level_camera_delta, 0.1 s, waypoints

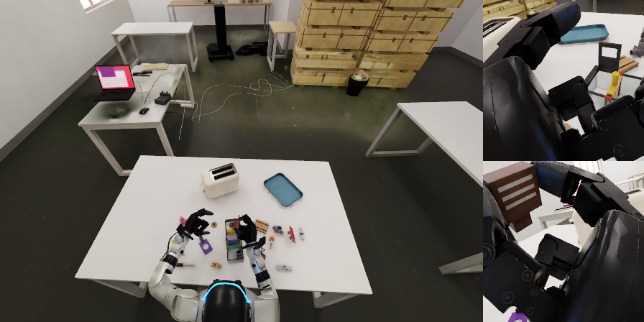R -20 846 373, -72 -69 3, 19 -15 97, 35, tips 4 63 132, 2 107 128, -40 44 61. L -153 875 395, 94 -29 -19, -12 24 -96, 72, tips -8 -43 132, -9 -128 135, -41 -42 56. Camera 1088, 0 74 67, 100 0 0

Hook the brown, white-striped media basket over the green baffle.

R482482499501501499465t500500500i500501500 L557499494486516459469t503487500i503512500
